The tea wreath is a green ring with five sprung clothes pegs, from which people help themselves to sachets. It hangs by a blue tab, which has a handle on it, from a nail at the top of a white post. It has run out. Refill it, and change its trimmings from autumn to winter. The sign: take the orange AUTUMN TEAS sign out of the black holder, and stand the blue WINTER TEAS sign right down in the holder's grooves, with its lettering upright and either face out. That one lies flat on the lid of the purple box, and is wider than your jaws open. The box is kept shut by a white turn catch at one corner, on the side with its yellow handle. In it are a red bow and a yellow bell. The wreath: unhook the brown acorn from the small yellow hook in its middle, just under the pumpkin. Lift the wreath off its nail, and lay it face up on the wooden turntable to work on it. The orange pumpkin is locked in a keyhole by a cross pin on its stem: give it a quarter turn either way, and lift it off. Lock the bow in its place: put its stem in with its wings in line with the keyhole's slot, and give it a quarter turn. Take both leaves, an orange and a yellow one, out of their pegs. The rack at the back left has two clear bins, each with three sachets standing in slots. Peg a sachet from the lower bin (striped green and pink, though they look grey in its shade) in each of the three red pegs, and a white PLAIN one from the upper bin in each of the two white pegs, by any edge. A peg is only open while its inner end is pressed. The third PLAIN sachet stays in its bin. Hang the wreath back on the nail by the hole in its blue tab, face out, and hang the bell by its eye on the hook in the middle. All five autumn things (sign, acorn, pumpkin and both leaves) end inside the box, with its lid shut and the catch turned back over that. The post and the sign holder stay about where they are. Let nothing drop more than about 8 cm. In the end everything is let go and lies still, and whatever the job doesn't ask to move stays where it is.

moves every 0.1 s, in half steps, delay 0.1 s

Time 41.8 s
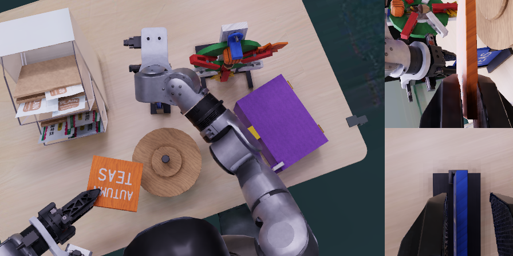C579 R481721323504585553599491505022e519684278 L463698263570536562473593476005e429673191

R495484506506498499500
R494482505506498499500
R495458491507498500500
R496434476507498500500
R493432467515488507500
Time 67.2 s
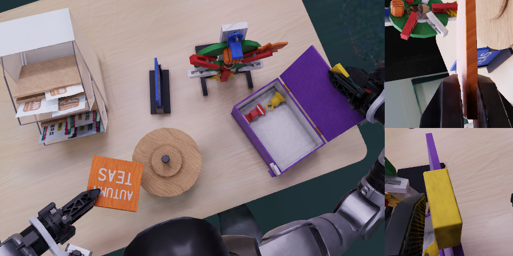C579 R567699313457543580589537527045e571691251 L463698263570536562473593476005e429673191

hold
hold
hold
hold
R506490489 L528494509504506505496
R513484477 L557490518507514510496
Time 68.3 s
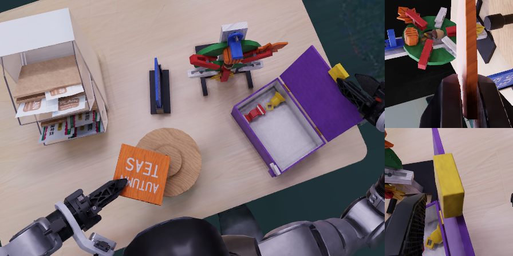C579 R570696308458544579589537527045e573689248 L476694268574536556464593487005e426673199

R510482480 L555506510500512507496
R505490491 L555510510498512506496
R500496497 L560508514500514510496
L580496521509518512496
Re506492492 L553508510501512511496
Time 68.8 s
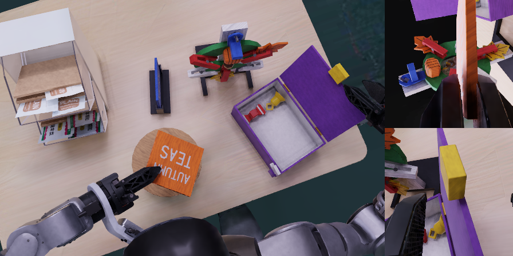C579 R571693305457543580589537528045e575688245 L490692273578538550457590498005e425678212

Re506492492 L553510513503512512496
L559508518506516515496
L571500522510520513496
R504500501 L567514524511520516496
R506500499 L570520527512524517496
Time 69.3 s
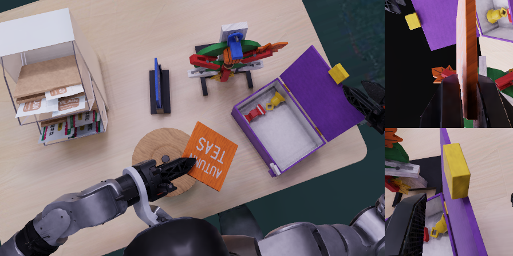C579 R571693305457543579589537528045e576687244 L505691276581541541451587510005e430685230

L557518521512520514496
L556526523515524517496
L560530524518528516496
L549520518515524514496
L545526520515524514496
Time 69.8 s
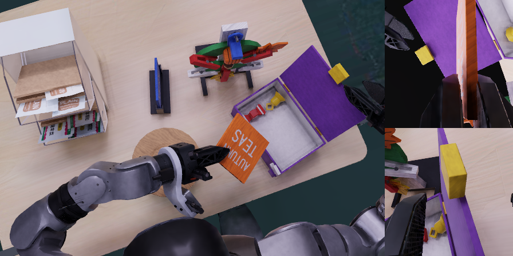C579 R572693305457543580589537528045e576687244 L519694281584545530447580527005e440685245

L556526523519528515496
L574528525523536516496
L572536528524536518496
Re506492492 L543526520516524515496
Re506492492 L537524521515520514496
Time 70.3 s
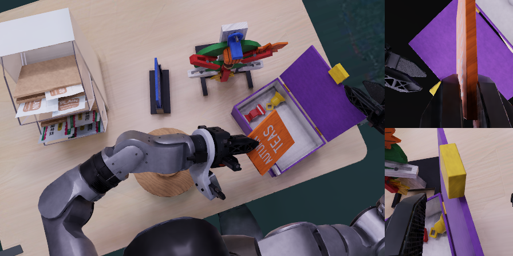C579 R572693305457543580589537528045e576687244 L532700285585550517449571548005e451680256

L537518518514520511496
L547516518517524511496
L527512514513516510496
L520514510510510507496
L518514506506508505496
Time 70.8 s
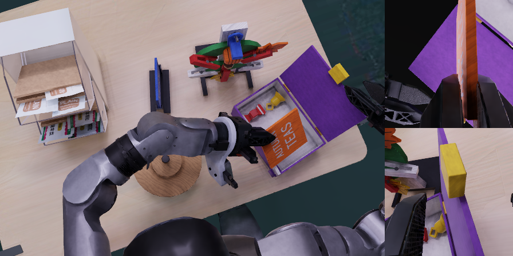C579 R572693305457543580589537528045e576686243 L540704288583554509452564560005e461675260

L521514506508508503496
L518510506509506505496
L515506507508506503496
L515502507508506503496
L514504505508506503496
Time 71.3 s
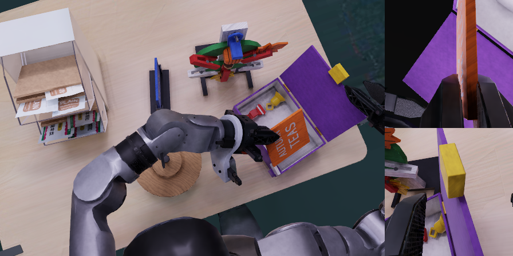C579 R572693305457543580589537528045e577686242 L542707289583556507453562563005e465675261

Re506492492 L515506504508506503496
Re506490492 L514508501508506503496
L511506499506504505496
L507498498506504502496
L507494498
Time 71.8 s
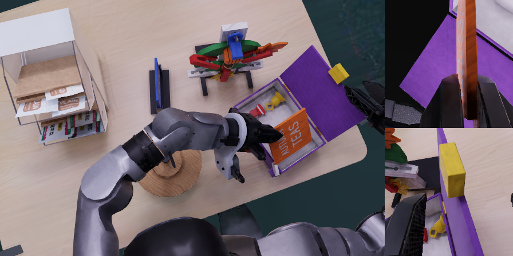C579 R572693305457543580589537528045e577685241 L544709290582556507453561564005e468674261

L507494498504504501496
L507494498
L506494499
L506494499
L506494499506502502496
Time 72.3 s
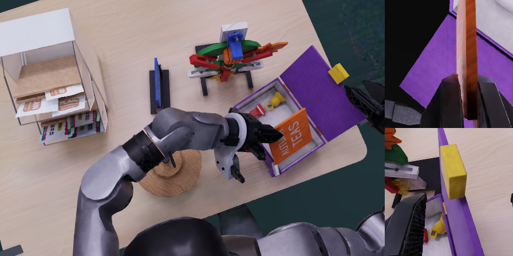C579 R572693305457543580589537528045e577685241 L544709290583556507453561564005e468674261

L507494498506504502496
L507494498506504502496
L507494498
L506494499
L506494499
L507494498
L506494499
L506494499
L507494498
L507492498
L506492499
L507492498
L507492498
L507492498
L507492498
L507492498
L507492498
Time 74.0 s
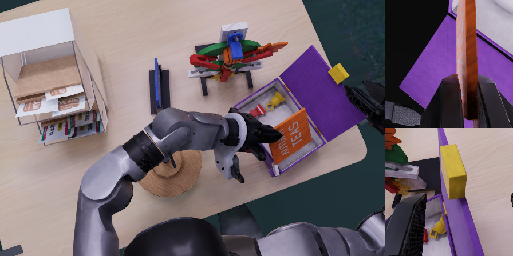C579 R572693305457543580589537528045e577685241 L544709290582556507453560565005e468674261

L507494498
L503498500
hold
hold
hold
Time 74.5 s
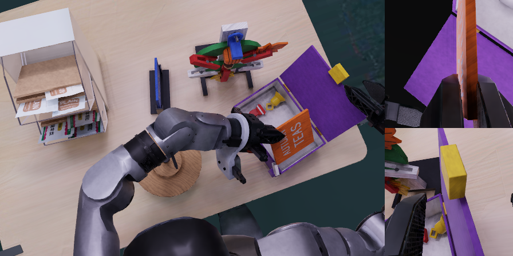C579 R572693305457543580589537528045e577685241 L545709289582557507454559566005e469674262

L508502503
L515506507
L516520505
L509532505
L504542501
L503544500
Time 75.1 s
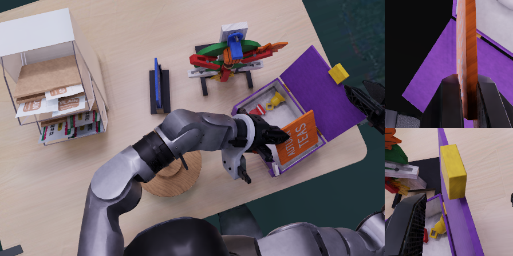C579 R572693305457543580589537528045e577685241 L548712290582556506454559567005e471675261

L502536497
L501530498
L501526498
L501524498
L501520498
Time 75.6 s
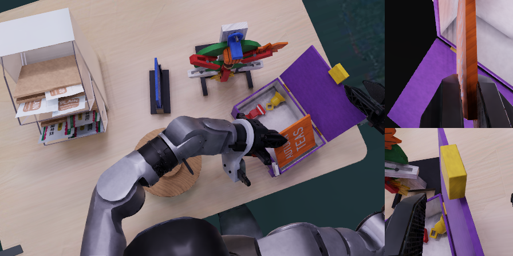C579 R572693305457543580589537528045e577685241 L548718289582557507454559567005e473678260

L501518498
L501518498
L500520497
L500516497
L500510497
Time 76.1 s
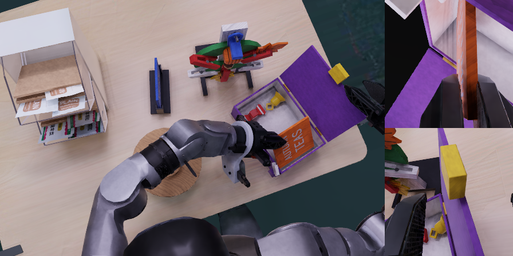C579 R572693305457543580589537528045e577685241 L548722289582557507454559567005e473680259

L501504498
L501504498
L501504498
L500504497
L500504497
L500504497
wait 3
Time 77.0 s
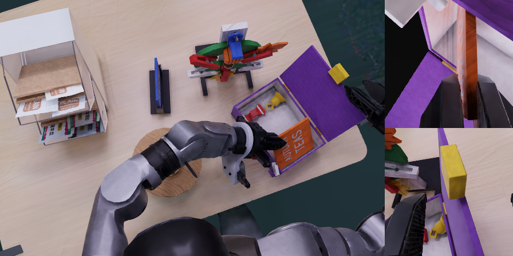C579 R572693305457543580589537528045e577685241 L548722289582556507454559567005e474680259

hold
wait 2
L500500500500500500515
L500500500500500500515
L500500500500500500512
hold
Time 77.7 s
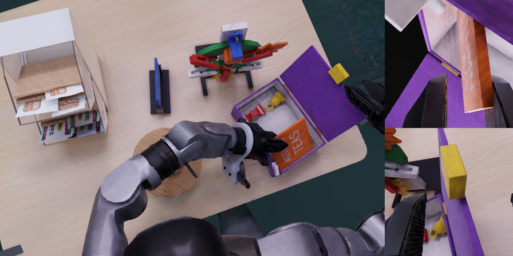C579 R572693305457543580589537528045e577685241 L548723288582557507454559567018e474680259

hold
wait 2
L495488509500500500506
L491474515500500500506
L487462520498500499508
L486456522497498498506
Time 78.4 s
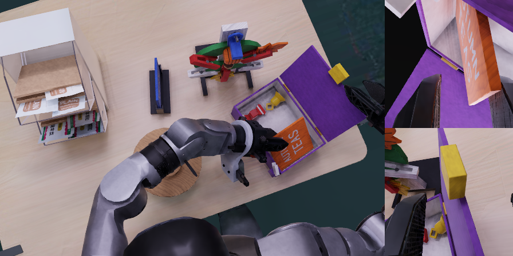C579 R572693305457543580589537528045e577685241 L548721290582557507454558568025e473678260

L487438517
L486422515495496496500
L491434508497496498500
L478448499490486493500
L460458497486474489500
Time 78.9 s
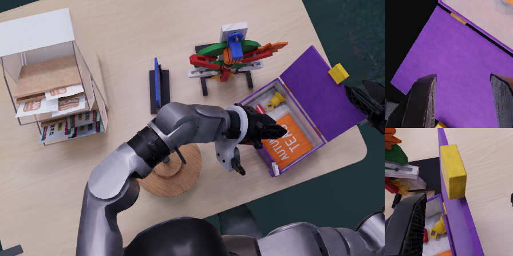C579 R572693305457543580589537528045e577685241 L544709294582557509452559565030e469673261

L442454496482466484500
Re505492494 L446450491482466484500
Re506490492 L445446493483464482500
L445446493483462482500
R496498502 L442448493483462482500
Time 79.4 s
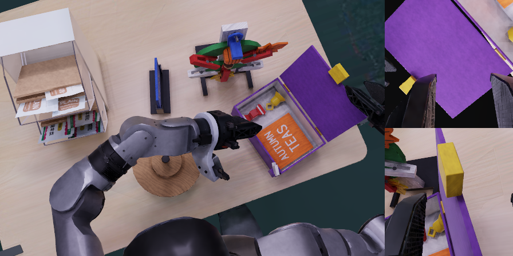C579 R572693305458543580589537527045e578684240 L530704294581553524442570542030e454680257

L439450494483462482500
R480496490510506493500 L433456492483460482500
R464490478522512484500 L430460489485460483500
R450484469533516477500 L427466487487460485500
R449478471536518472500 L423472489488460486500
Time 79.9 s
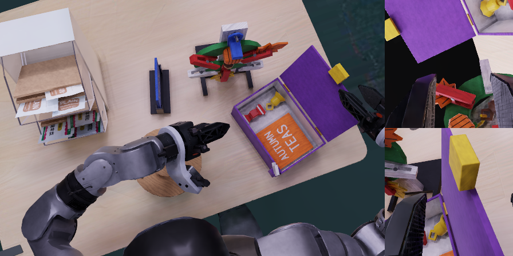C579 R568694302463539584592531525045e574690237 L514698292576550541441579513030e442686246

R465484480525512481500 L451478492493474490500
R463486482522512481500e466530466 L449484491495474491500
R459492481522514481500e460528457 L439490488495470491500
R458494483520510487500 L441494488493474492500
R448498492518508486500 L443488489496474492500
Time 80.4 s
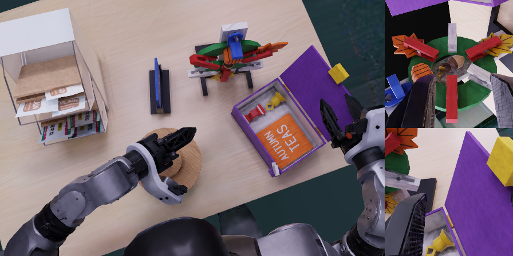C579 R560692298479526594597513518045e564700229 L500696289568549554445583493030e434689234

R437508497517510485500 L434492487493470492500
R444514497514510488500 L440496489492472494500
R436514504513508490493 L446492488495476494500
R427516512513506493493 L446494488495474494500
R415520512514506498500 L439500488493472492500e493502444
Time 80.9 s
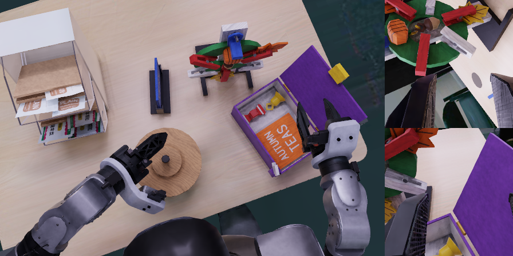C579 R550696297490520598599501510041e558701219 L487697286558550564452585478030e430689223

R411520514516508502494 L445496490495474491500e498506450
R415528512512510501495 L445498493495474494500
R417536512507512498500 L445500490494474495500
R440524506504506495500 L459500494495480496500
R438524505504506495494 L461502495495480496500
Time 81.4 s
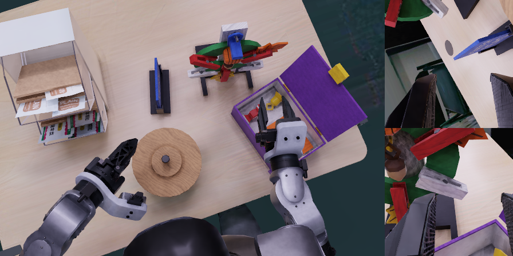C579 R533702301497513599600498503034e557701218 L475698284548551571462585464030e429689212

R433526509505506496494 L461504495494478495500
R417530512508508496500e454530530 L451510492490474493500
R438522505507504498500 L465506496494482495500
R448516525506504499500 L459510494492478494495e510508475
R453512547504504501500 L452516493490470493495e515512471
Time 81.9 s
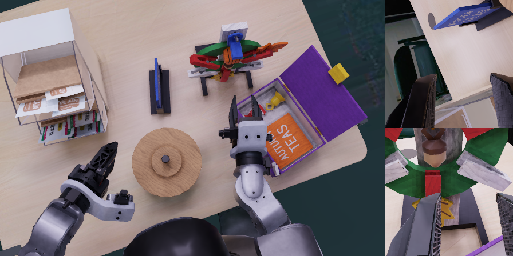C579 R522709304503510599600494497028e550706223 L467699282539553575472585454029e430688205

R460508545 L456516491490474493500
R478508519 L452516493490472493500
R489502501 L445520493487466490500
R487492500 L439526491486462489494
R486490499 L445522493487466490494
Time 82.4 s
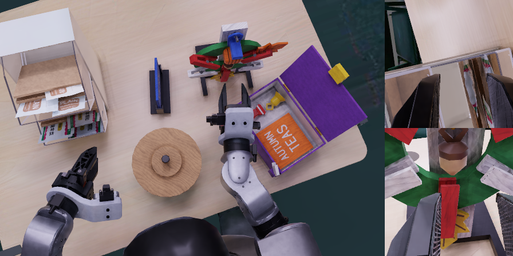C579 R518711310506509599600493495028e545708230 L457704280526557578490582443024e432690200

R486488499 L455518493490472493500
R487488497 L468512496494482495500
R486488499 L474512495492484497500e511512496
R486488499 L476512494492486497500e511514499
R486488499 L476512494494486498500
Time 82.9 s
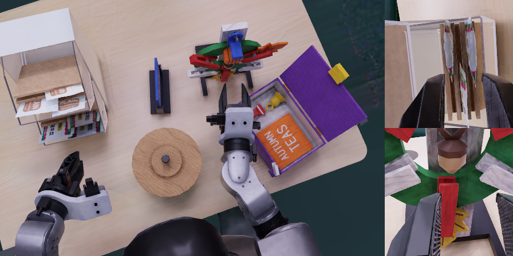C579 R518712310506510599600493495028e545708230 L449706279517561578505578438020e434691198

R486488499 L476512494496488499500
R486488499 L481512495496490499500
R486488499 L481510495494490498500
R486488499 L481510495494490498500
R487490497 L484510495494490498500
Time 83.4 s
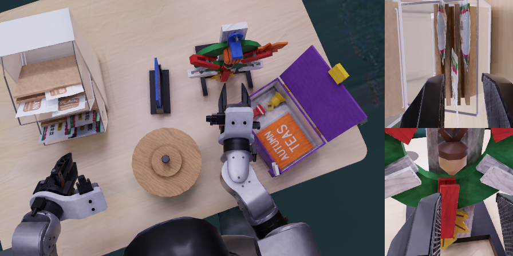C579 R518711310506509599600493495028e545708230 L446708278512563577511576436020e435693198

R491492498 L488506496496492499500
R494496498 L492506497
R496496499 L497504498
R497496500 L500504497
R497496500 L500504497
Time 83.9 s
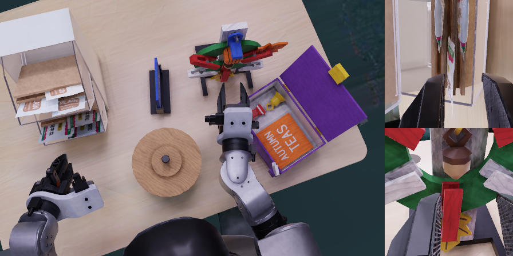C579 R517710310506508599600493495028e545709230 L444709278510564576515575435020e435693198

L500504497
R496498499 L501504496
R496498499 L501504496
R497498500 L500504497
R498498499 L500504497
L500504497
R497498500 L500504497
R498498499 L500504497
L500504497
R496498499 L500504497
L500504497
L501504498
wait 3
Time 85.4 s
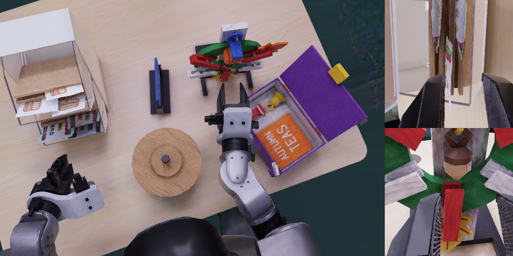C579 R517710310505509599600494495028e544709230 L444709278510564576515574435020e435693198

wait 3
R497498520501498498500 L504510511
R492498539501496498500 L509518525
R493506545 L510526533
R501516541 L512532534
R503518535 L511534531
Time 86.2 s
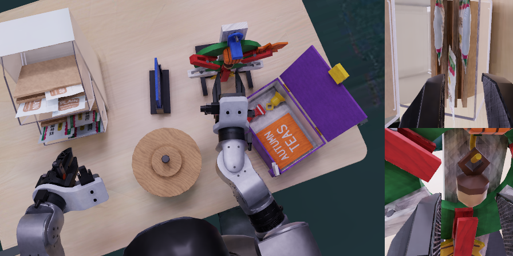C579 R515709316503506600600494497028e543709235 L446711282510564576514575435020e435695201

R504516534 L511532531
R504514524 L507524520
R500512513 L504514511
R500508503 L500504503
R503502502499500502481
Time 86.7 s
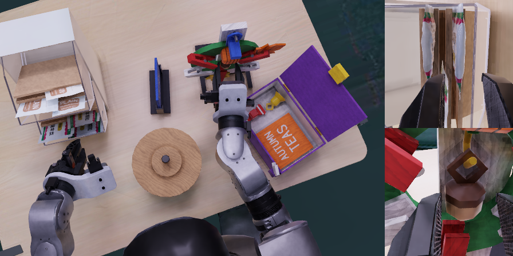C579 R515711321504507600600493497028e542710240 L447717286510565575515574434020e436697206

R502500501499500502481 L500496503
R502500501499500502490 L499498502
R502500501500500500491 L499496502
R502500501500500500491 L500496503
R502500501500500500491
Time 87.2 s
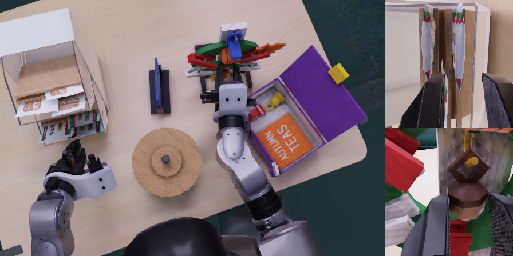C579 R515711321504507600600493497019e542710240 L447717286509565575515574434020e436697206

R502502494493500500490
R504500488487500500490
R505500481483500499490
R506502479482500501490
R505504484487500500490
R506504489492500501490
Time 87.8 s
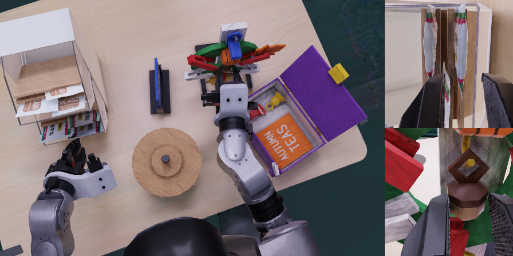C579 R515710318503515599600493498019e542710239 L447716287509565576515574435020e436697206

R505502494
R504500495
R504498495
R504498495
R502496494
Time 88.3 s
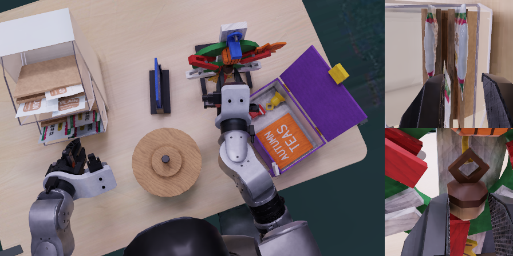C579 R515709317503517599600493498019e542710239 L447716287509565576515574435020e436697206

R503498492
R503500490
R502502491
R499504494
R500504497
